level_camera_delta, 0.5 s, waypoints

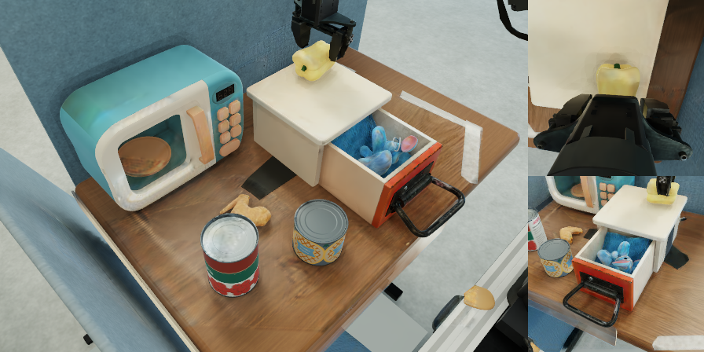R 80 318 532, 3 100 -3, -76 4 65, 49. Camera 457, 0 75 67, 100 0 0

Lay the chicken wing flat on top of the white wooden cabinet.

R477469441500524505495
